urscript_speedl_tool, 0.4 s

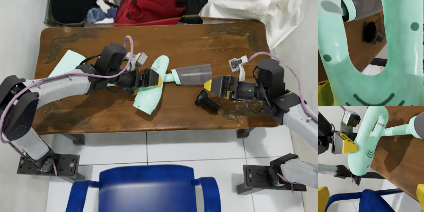R 168 813 397, -89 37 28, 44 85 29, 94. L -26 874 435, 86 51 0, 50 -85 -18, 90. Camera 1015, 0 92 38, 100 0 0

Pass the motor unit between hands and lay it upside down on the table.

speedl(in_tool([-0.020, -0.008, 0.072, 0.28, 0.02, 0.03]), a=5) # right
rq_move(0) # right
speedl(in_tool([0.053, 0.049, -0.012, -0.50, 0.31, -0.16]), a=5) # left
rq_move(122) # left
